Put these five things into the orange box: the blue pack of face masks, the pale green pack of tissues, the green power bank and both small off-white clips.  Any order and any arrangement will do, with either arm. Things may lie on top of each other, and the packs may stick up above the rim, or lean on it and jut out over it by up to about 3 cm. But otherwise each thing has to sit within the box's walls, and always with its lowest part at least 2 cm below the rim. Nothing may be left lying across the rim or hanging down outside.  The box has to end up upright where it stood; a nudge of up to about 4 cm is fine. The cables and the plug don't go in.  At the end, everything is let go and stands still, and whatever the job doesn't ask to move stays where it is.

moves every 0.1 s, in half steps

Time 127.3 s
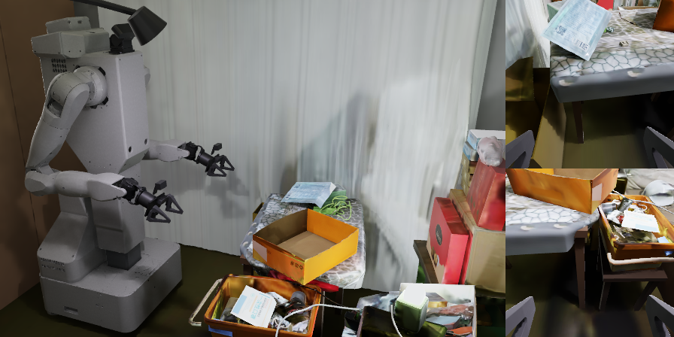C520 R427691646586536465463498407089e281679709 L472690760587536465462500407089e323680814 E500547

L522504502489500506462
L545512507479502512462
L567514509471500515476
L574514509470500516500
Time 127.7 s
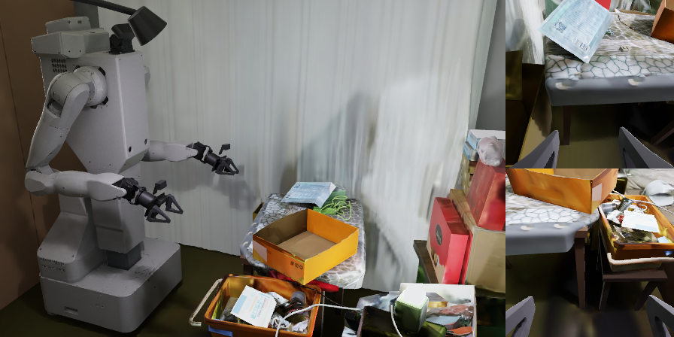C520 R427691646586536465463498407089e281679709 L481692761583537458461483409049e330683811 E500547

L548510501480500510500
L548512503480500510500e548514493
L555518505473502514500e559514491
L546518508481502511500
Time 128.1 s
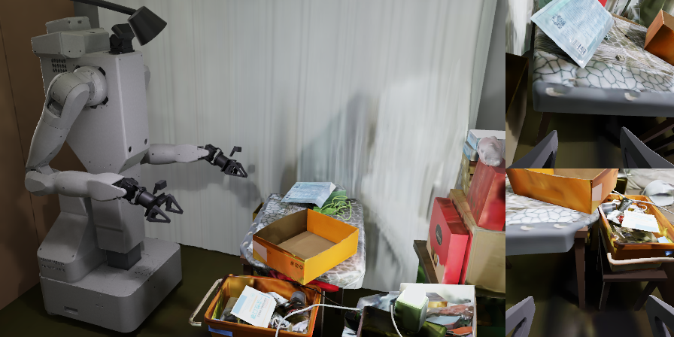C520 R427691646586536465463498407089e281679709 L491695762579536451463464414050e341686806 E500547

L555506511482500509500
L557510504473502514500
L547518506482500513500
L552508508480500510500e556506500
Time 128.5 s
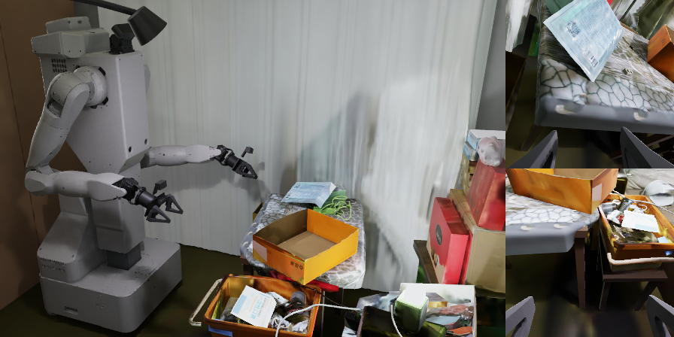C520 R427691646586536465463498407089e281679709 L502696763577534445466450421050e353688803 E500547

L556510502471504513500e565504501
L544522509483502513500
L556512518485498510500
L560508507473502512500
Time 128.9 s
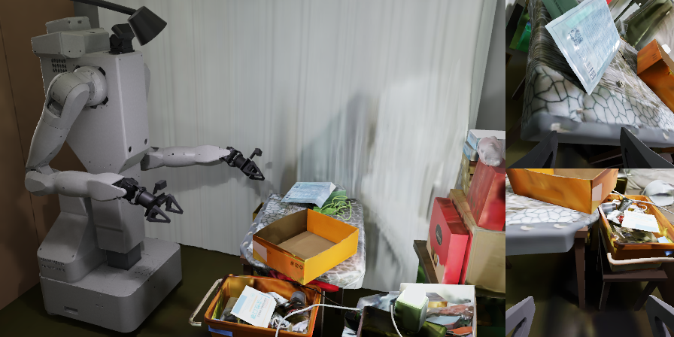C520 R427691646586536465463498407089e281679709 L511699764573530438469434431050e363689802 E500547

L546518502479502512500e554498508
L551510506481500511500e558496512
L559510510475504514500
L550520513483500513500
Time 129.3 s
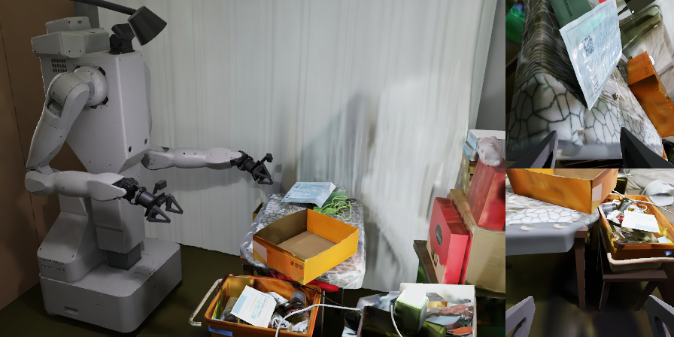C520 R427691646586536465463498407089e281679709 L522702764569526433475421444050e375688802 E500547

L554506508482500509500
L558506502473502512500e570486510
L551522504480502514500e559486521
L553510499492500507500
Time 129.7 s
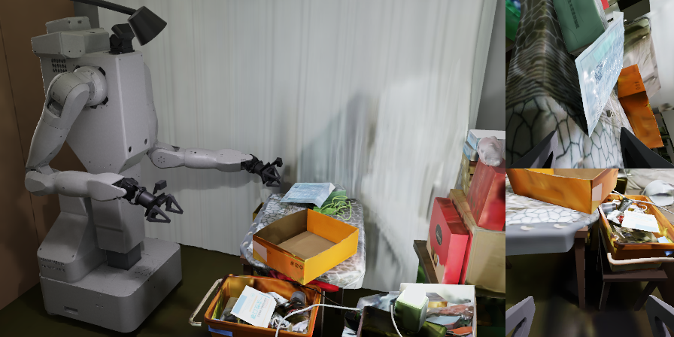C520 R427691646586536465463498407089e281679709 L532703764566521428480412457050e387686802 E500547

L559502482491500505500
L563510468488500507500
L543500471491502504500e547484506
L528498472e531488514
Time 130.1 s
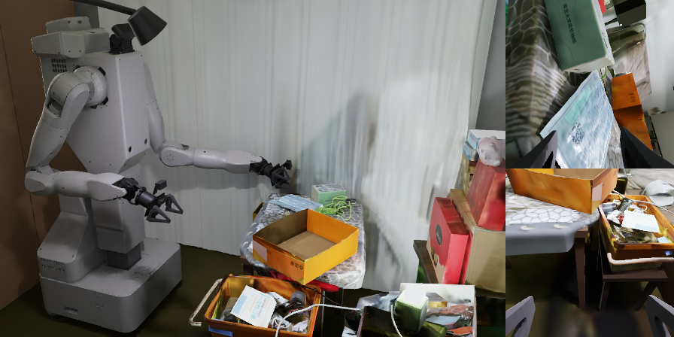C520 R427691646586536465463498407089e281679709 L541703756564517425482408464050e398683800 E500547

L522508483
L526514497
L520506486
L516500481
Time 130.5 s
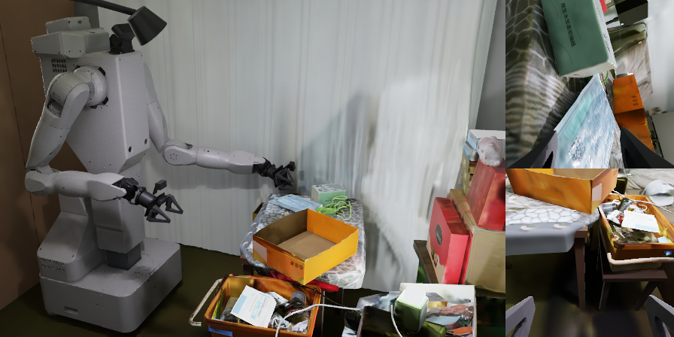C520 R427691646586536465463498407089e281679709 L546704754565518426483409463050e402681800 E500547

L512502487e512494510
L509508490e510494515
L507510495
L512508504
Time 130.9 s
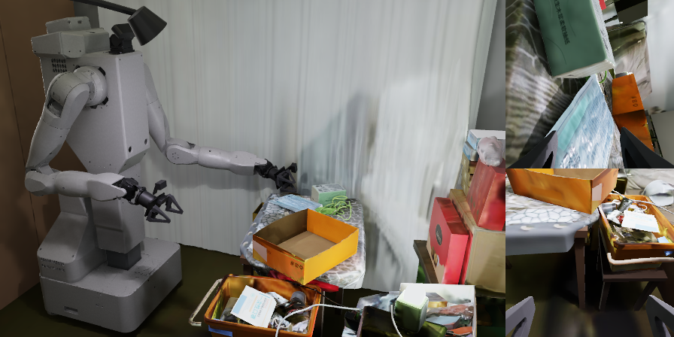C520 R427691646586536465463498407089e281679709 L547704750564518425483409463050e405680801 E500547

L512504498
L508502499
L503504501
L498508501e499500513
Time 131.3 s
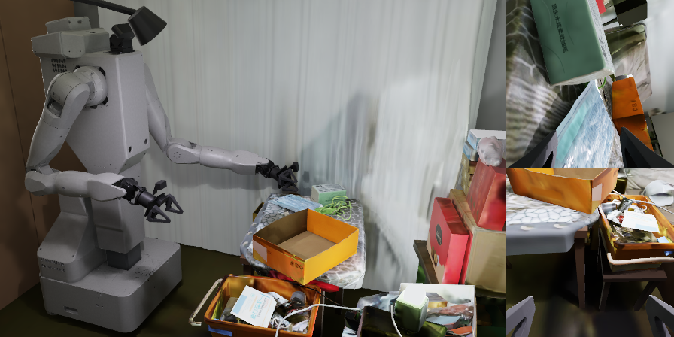C520 R427691646586536465463498407089e281679709 L549704750565517426482409463050e406680800 E500547

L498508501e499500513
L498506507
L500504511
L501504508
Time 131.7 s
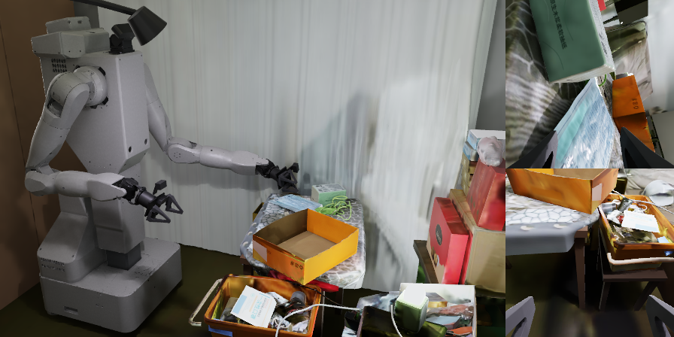C520 R427691646586536465463498407089e281679709 L549704749564518425482409463050e407679801 E500547

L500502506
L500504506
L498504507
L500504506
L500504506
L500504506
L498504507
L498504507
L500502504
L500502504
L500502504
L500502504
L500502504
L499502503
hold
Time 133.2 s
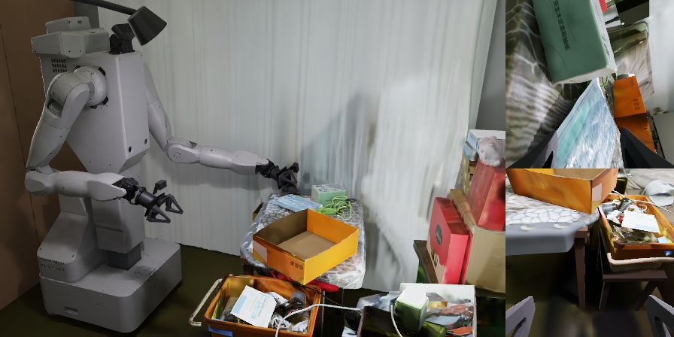C520 R427691646586536465463498407089e281679709 L549704750565518426483409462050e407679802 E500547

hold
hold
hold
L497498497502496506460
L495494493502494512460
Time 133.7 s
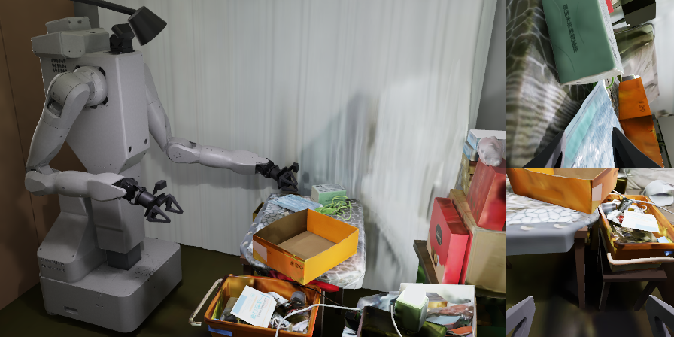C520 R427691646586536465463498407089e281679709 L549705751566521428485410460037e406679802 E500547

L489482483501492519463
L483480466499492526483
L479482450498490529500e482508453
L482488447500490530500e489504453
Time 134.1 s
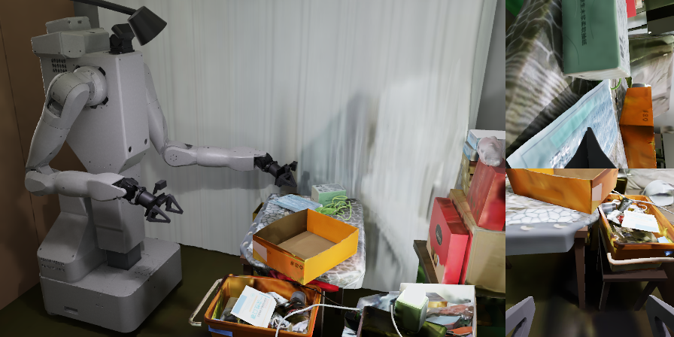C520 R427691646586536465463498407089e281679709 L547703748566537434508410457000e403681793 E500547

L484492452502490529500
L491494459500486530500
L492490443498486529500
L491488437500488528500e512490457
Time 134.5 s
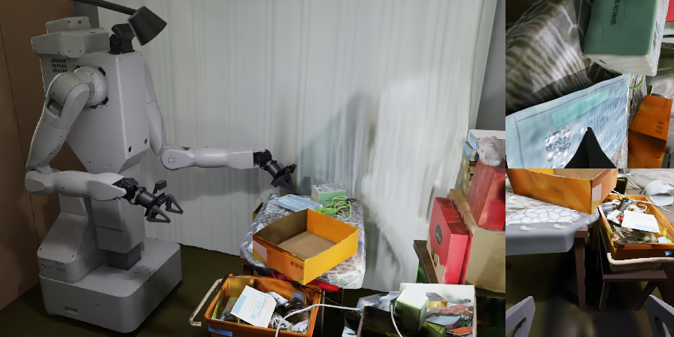C520 R427691646586536465463498407089e281679709 L544706742562555443534417456000e402681782 E500547

L496486455497494516500e511494496
L504498482500498506500
L515512511504494505500
L511516502502496506500
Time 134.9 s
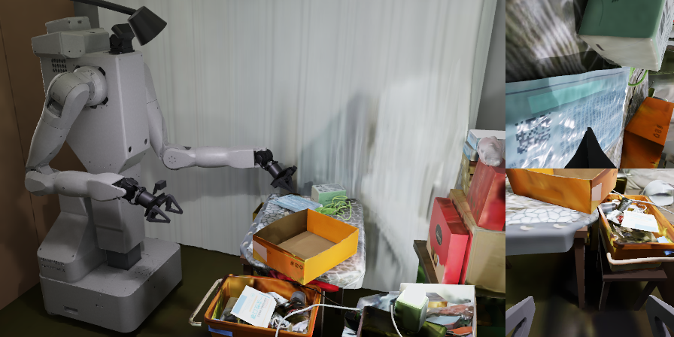C520 R427691646586536465463498407089e281679709 L544706738559558445540419458000e404680781 E500547

L506514487e512496510
L505508485500500504500e511496513
L505508492
L511506500501496504500
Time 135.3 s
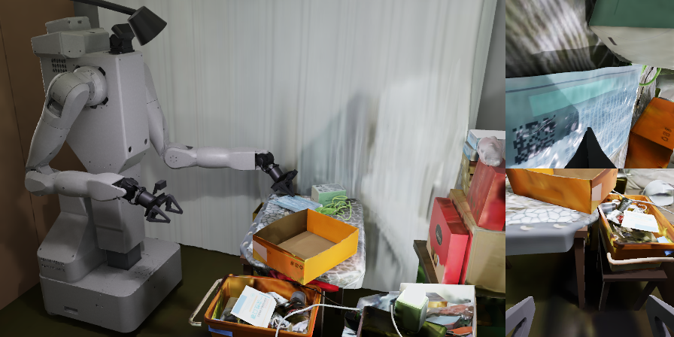C520 R427691646586536465463498407089e281679709 L544709735558561445543420457000e406679782 E500547

L509506496
L504502492
L502498493
L502496493
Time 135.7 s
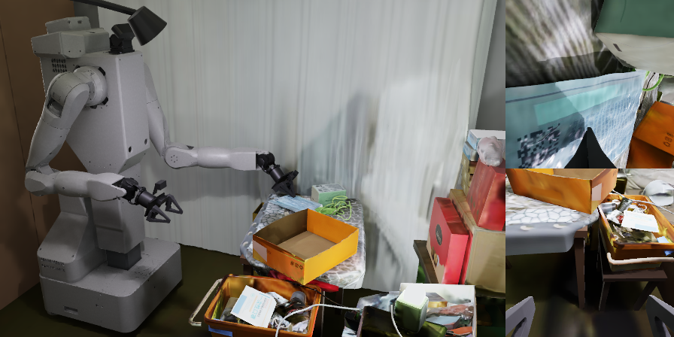C520 R427691646586536465463498407089e281679709 L545710736558562446545421458000e406679782 E500547

L502496495
L502496495
L502496495
L502496495
L500496496
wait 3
L500506500
L500512500
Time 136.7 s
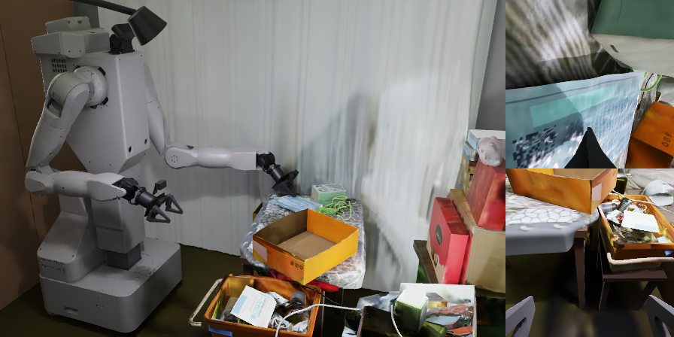C520 R427691646586536465463498407089e281679709 L546710735558561446544421458000e407679782 E500547

L500516500
L497516499
L499514498
L499516498
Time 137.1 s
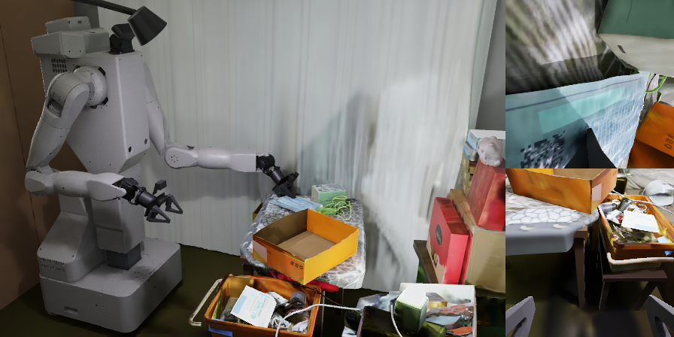C520 R427691646586536465463498407089e281679709 L546712735558560445544420459000e407679781 E500547

L497520499
L496524500
L496524501
L495528504
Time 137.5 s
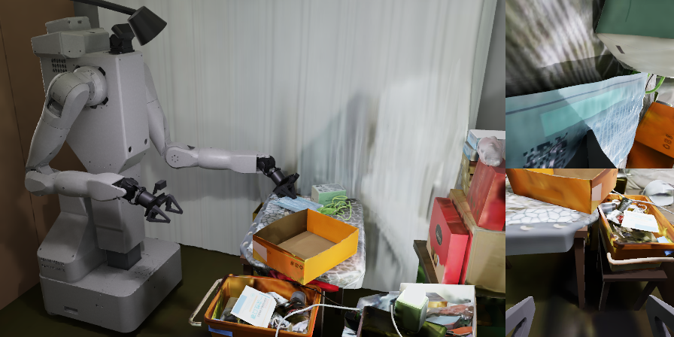C520 R427691646586536465463498407089e281679709 L547713734559558444542419460000e407678781 E500547

L500500500500500500500
L500500500
L498504501
L499506503
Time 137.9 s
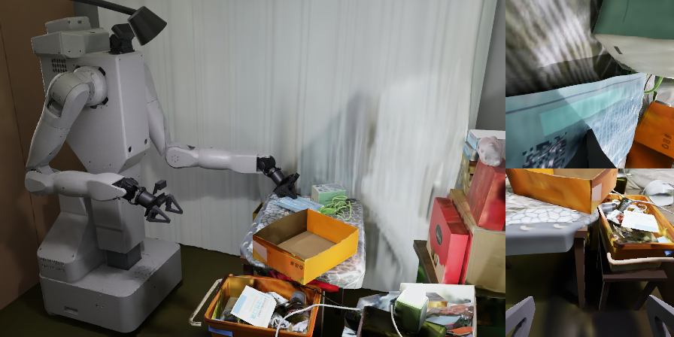C520 R427691646586536465463498407089e281679709 L547713734559558444542419460000e407678781 E500547

L497506503
L482506504501492502500
L467508508501486502500
L453514507501484502500
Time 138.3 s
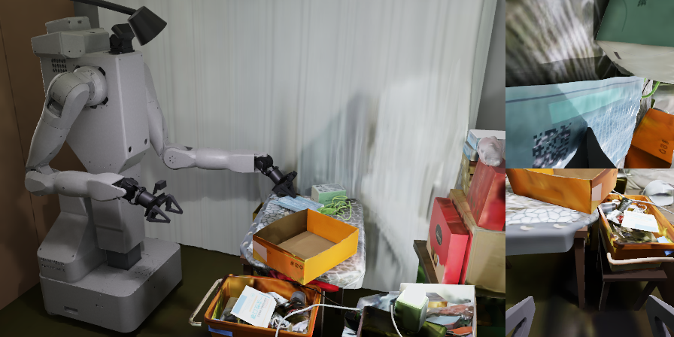C520 R427691646586536465463498407089e281679709 L545712736564558449544419462000e403680781 E500547

L447522501499484503500
L452518503499484503500
L451516506501484504500e446518510
L452514508501484504500e448518515
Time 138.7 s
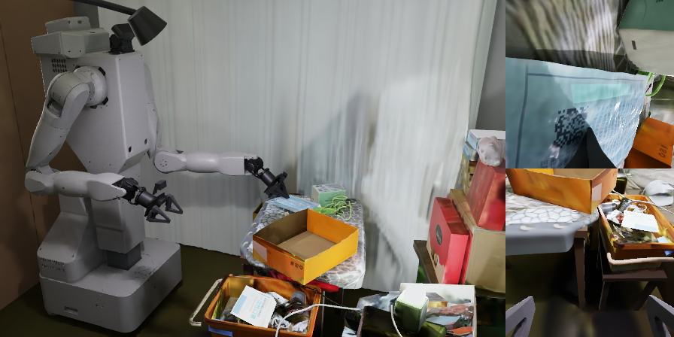C520 R427691646586536465463498407089e281679709 L538712737569557456548418468000e394683779 E500547

L452518508501484504500
L454520515501482502500
L454520513501482504500e449512511
L465518498500492504500e470508522
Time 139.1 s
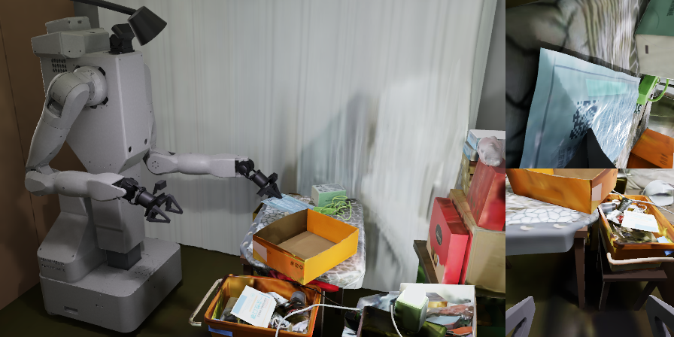C520 R427691646586536465463498407089e281679709 L530714738574557466552418475000e384686781 E500547

L468516501501494504500
L473514514503490501500
L468520512501490504500
L475522503500494504500e484506525
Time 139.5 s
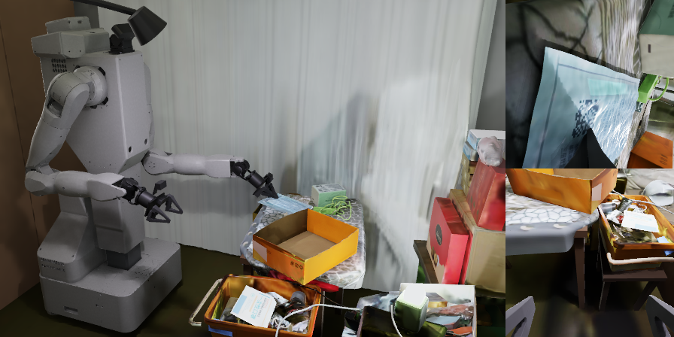C520 R427691646586536465463498407089e281679709 L527714740577557470553418478000e380687782 E500547

L478520500500496504500e490504530
L479518506503496503500
L478520515503494503500
L473520508501494504500
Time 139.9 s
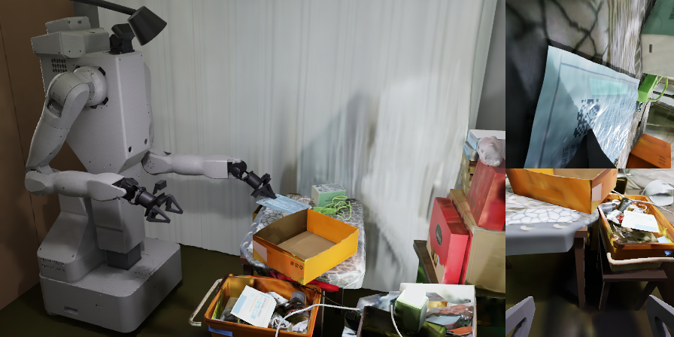C520 R427691646586536465463498407089e281679709 L524714740578556472553417480000e378688785 E500547

L473522508502492506500e482504522
L478522504500496506500e491502527
L484522502
L488522509502502506500
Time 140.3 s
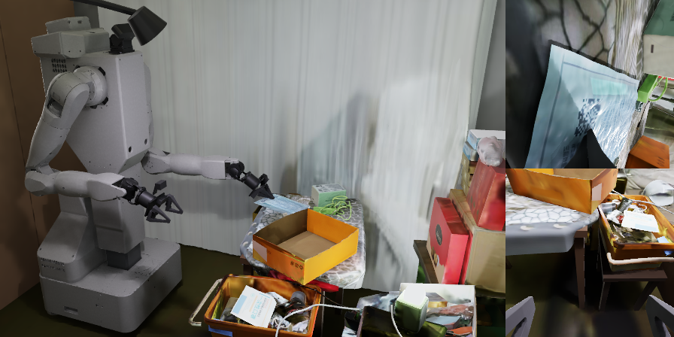C520 R427691646586536465463498407089e281679709 L522714739578556474553417482000e376688787 E500547

L489522506
L489522506
L500500500500500500500
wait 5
L498504501
hold
hold
L492502507
L487504511
L486504514
L487508516
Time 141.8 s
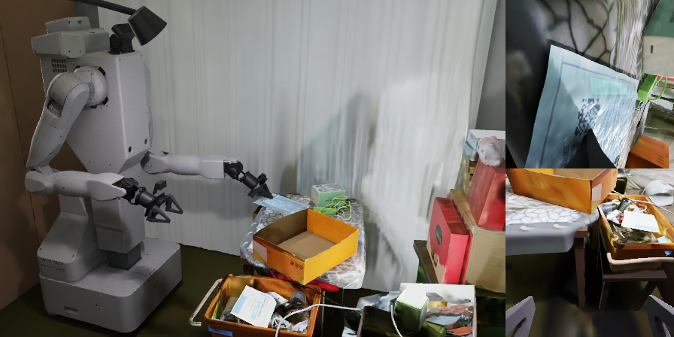C520 R427691646586536465463498407089e281679709 L521714740579556474553417482000e375688789 E500547

L487508516e492502529
L485508516e492502531
L486508520
L488508513
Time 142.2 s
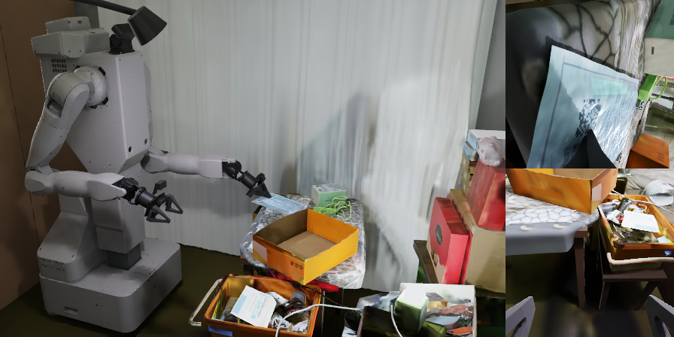C520 R427691646586536465463498407089e281679709 L519714742579555473553417482000e374689792 E500547

L492508507
L494508507
L496508506
L496508506
L500500500500500500500
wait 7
L500480500
L500458500
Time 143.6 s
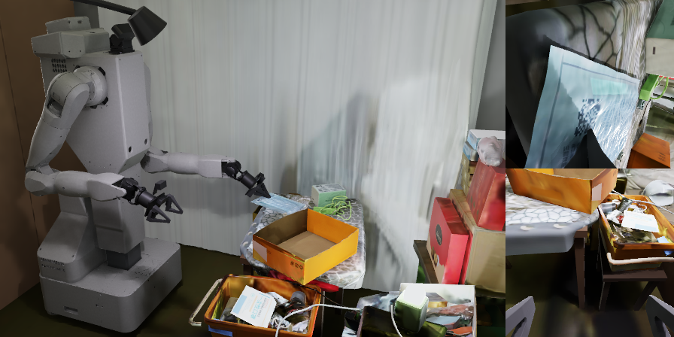C520 R427691646586536465463498407089e281679709 L518715743578556473553417482000e373689793 E500547

L498434501
L500416500497502493500
L478426510490512480500
L453452522484520474500
